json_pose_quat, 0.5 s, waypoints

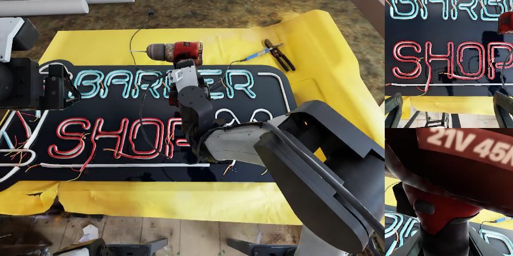R 471 29 180, 100 7 -2, 7 -97 23, 39. L 281 279 311, 47 0 -88, 2 -100 1, 98. Camera 72 13 558, 50 1 -87, 0 -100 -1
{"right": {"position": [0.471, 0.029, 0.180], "rotation": [0.057, 0.705, 0.106, 0.699], "gripper": 0.039}, "left": {"position": [0.281, 0.279, 0.311], "rotation": [0.001, 0.970, 0.010, 0.242], "gripper": 0.098}}

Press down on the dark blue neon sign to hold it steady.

{"right": {"position": [0.466, 0.032, 0.199], "rotation": [0.070, 0.661, 0.134, 0.735], "gripper": 0.000}, "left": {"position": [0.272, 0.265, 0.286], "rotation": [0.003, 0.967, 0.002, 0.254], "gripper": 0.069}}
